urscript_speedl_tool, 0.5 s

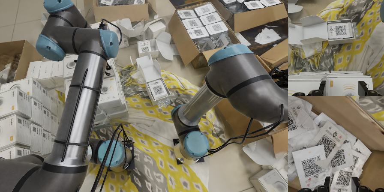R 673 740 464, -23 94 27, -73 -35 58, 38. L -183 563 468, 25 97 6, 24 0 -97, 56. Camera 973, -2 89 46, 100 2 0

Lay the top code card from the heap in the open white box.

speedl(in_tool([-0.022, -0.081, 0.036, -0.13, -0.02, -0.05]), a=5) # right
rq_move(142) # right
speedl(in_tool([0.000, 0.000, 0.000, 0.00, 0.00, 0.00]), a=5) # left
rq_move(92) # left
